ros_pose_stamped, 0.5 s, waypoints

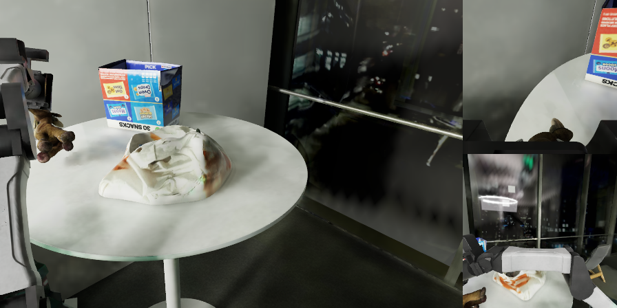R 444 487 149, 70 58 -41, 59 -80 -11, 39. Camera -141 -349 442, 84 34 -43, 39 -92 5
pose: {position: {x: 0.4442, y: 0.4870, z: 0.1493}, orientation: {x: -0.807, y: -0.236, z: -0.498, w: 0.214}}
gripper: {position: 0.0391}

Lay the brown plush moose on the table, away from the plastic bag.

pose: {position: {x: 0.4408, y: 0.4953, z: 0.1055}, orientation: {x: -0.828, y: -0.236, z: -0.470, w: 0.196}}
gripper: {position: 0.0284}
